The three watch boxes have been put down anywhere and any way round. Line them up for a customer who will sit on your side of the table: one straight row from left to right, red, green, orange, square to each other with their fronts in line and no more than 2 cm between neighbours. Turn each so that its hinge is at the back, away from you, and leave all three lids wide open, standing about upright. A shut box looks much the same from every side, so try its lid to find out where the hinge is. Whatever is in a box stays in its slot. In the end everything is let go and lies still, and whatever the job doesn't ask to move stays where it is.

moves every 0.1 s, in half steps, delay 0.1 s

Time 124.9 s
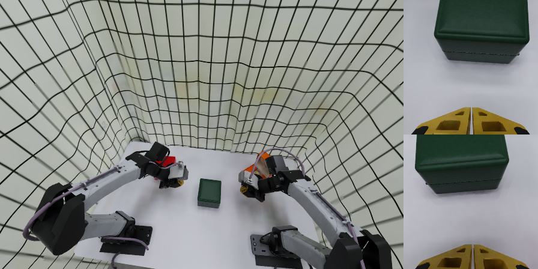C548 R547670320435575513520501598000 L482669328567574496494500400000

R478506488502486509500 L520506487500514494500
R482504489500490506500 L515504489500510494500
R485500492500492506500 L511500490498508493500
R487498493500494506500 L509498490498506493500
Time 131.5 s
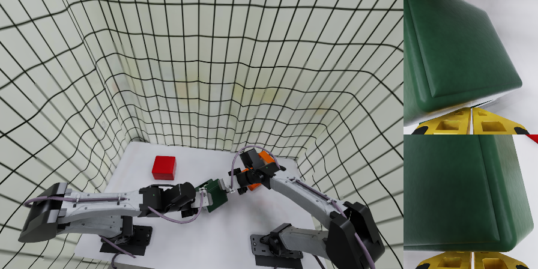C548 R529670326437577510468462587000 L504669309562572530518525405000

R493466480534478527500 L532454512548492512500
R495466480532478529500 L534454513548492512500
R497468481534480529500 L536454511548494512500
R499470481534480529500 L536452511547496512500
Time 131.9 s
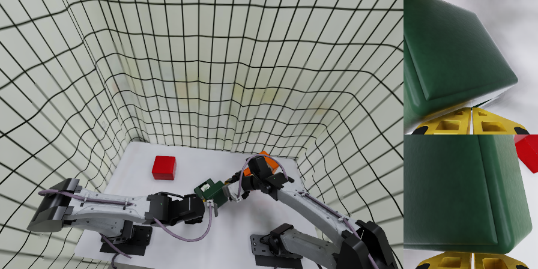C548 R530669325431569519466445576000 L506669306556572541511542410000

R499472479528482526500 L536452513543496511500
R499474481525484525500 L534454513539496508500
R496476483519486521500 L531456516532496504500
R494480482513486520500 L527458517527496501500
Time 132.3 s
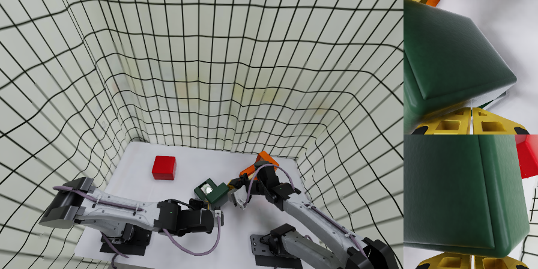C548 R532668324423558527468429563000 L510669303549570552501559419000

R493482488509490515500 L522464518521494497500
R493486494505494512500 L518468517516494494500
R498486501504498507500 L513470516514492493500
R504488507505500505500 L509472513512492495500
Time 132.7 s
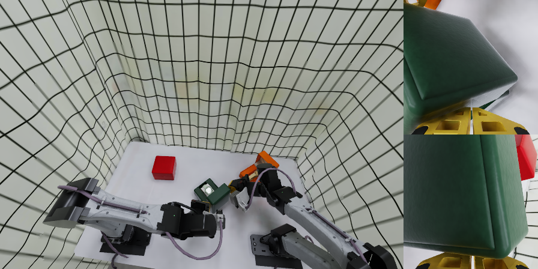C548 R533668324421555528469425558000 L510669303547569555497563423000

R504488507 L509472513510492494500
R508488510 L504474509510492494500
R511490515 L500474506510492494500
R512490518 L497474503510492494500
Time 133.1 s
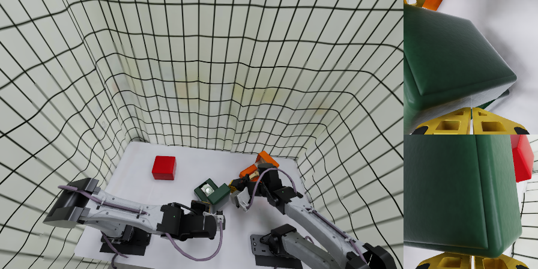C548 R533668324420553528470424557000 L511669302547569555497564423000

R514490518 L493474504508492494500
R515486522 L491474504508490494500
R511482521506502500500 L490474506506490491500
R507478520506502500500 L495472511507490489500
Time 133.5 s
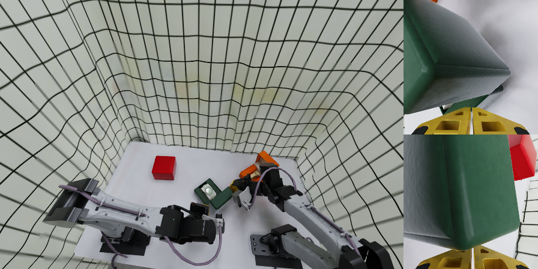C548 R535669325420553527470425559000 L510669300547569555494564424000

R503476519508504500500 L496472516507488489500
R503476519508504502500 L496476517508488492500
R503478519506504501500 L496476516508490494500
R503478519506504501500 L496476516508490494500
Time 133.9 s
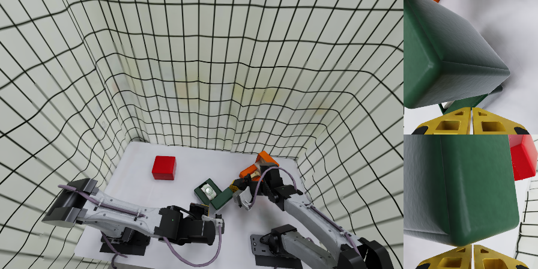C548 R535669325420554527469425558000 L509669300547569555496564424000

R502480515506504501500 L497478514506492493500
R502490509 L502482509504494493500
R501494504 L503488505
R501494504 L503494503
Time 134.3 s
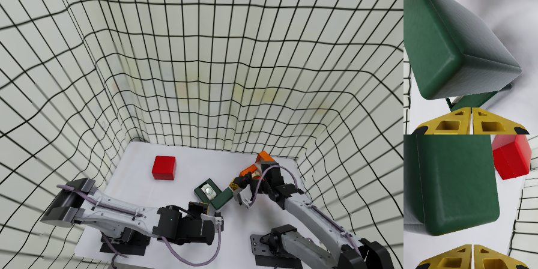C548 R535667326420553528470424557000 L509667302547566559500567425000

R501496504 L504496501
R501498502 L504496499
L504496499
L504496499
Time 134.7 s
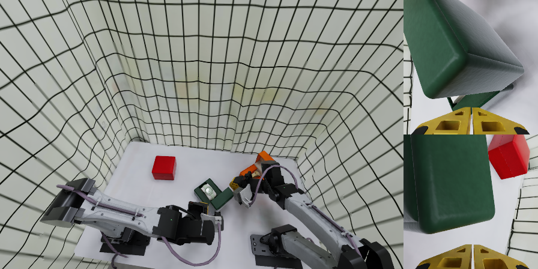C548 R535667327420552529471423557000 L508666302547565559501567426000

L504496499
L504496499
hold
hold
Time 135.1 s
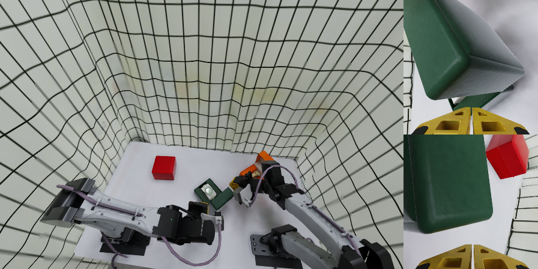C548 R535667327420552529471423557000 L509666302547565559501567426000

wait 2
R507490506494506499500 L497498497
R513480514488512499500 L495494497
R516470517479522501500 L490488498498498500500
R514468518475530502500 L488484497496498499500
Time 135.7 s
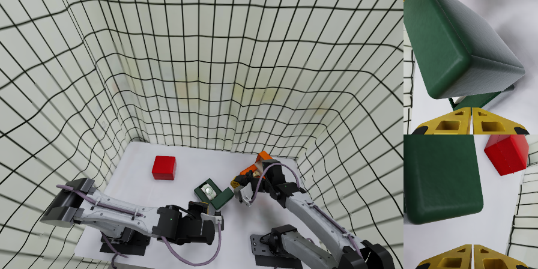C548 R537665328421553530473425561000 L508665302547565559501567426000

R514474512468536502500 L486482498494496499500
R514476512466540504500 L485482500493494496500
R512480509464544503500 L485484502491494496500
R511482507462544503500 L484484504488492497500
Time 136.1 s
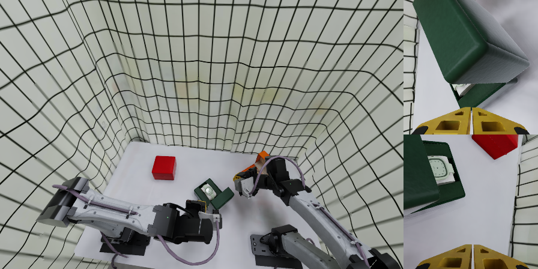C548 R539660330426557536484433572000 L506663302546566560502566425000

R508484502462544503500 L482486506486492497500
R508484502464546503500 L483486510484490496500
R508486500466546504500 L481486512484490496500
R508486500466548504500 L481486512484490496500
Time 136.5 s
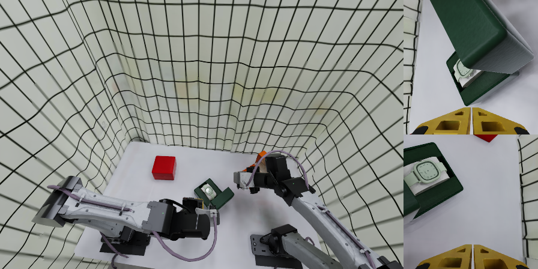C548 R540657330434563540504449586000 L503659303544569558506562422000

R508488500466550504514 L481488512484490496500
R507488498468550504506 L481488512484490496500
R507488498468552504506 L479490509484490496500
R507488496470552505500 L479490509484490496500
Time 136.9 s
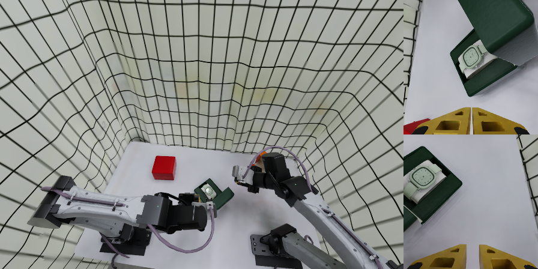C548 R541655328442569543525464590007 L500656306542571556512557419000

R507488498472552505511 L479490509484490496500
R507490496472554505508 L479488509484490498500
R505490495474554506512 L479488509484490498500
R503490495474556506508 L481488510484490496500
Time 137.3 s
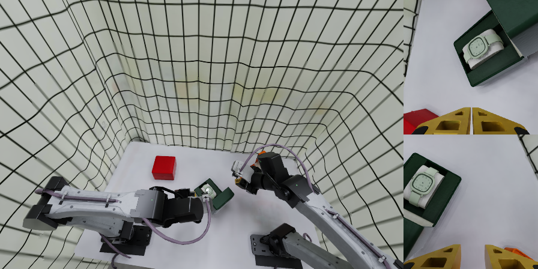C548 R540653326451575545546478586018 L496653308540574554517552416000

R503492495474556506512 L479490509484490496500
R503494495474556506508 L477490509486490498500
R501494494476558506512 L477490509486490498500
R498492493478558507509 L478488507484490496500
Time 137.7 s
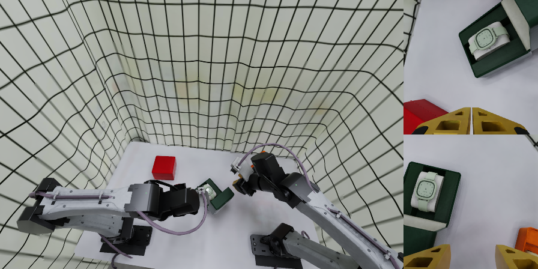C548 R539651324459579545564490576032 L493651310538577552522547415000

R494492492478558507513 L476488506484490496500
R494494492480558507509 L476488506484490496500
R492494492480558507512 L478488507484490498500
R492496492480558507508 L476490506484490498500
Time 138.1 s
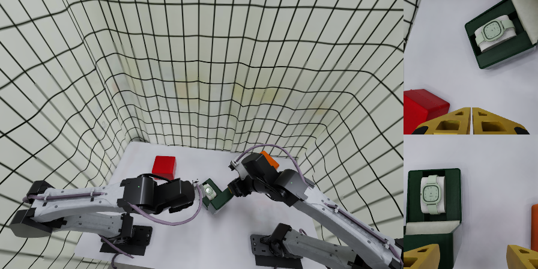C548 R537650321469585543583502556051 L488648312536579549528541413000

R489496493481558510512 L476488506484492498500
R488496491481556510508 L474488506484492498500
R486496488481556510511 L474486506484492496500
R484498490482556508508 L474486504484492496500
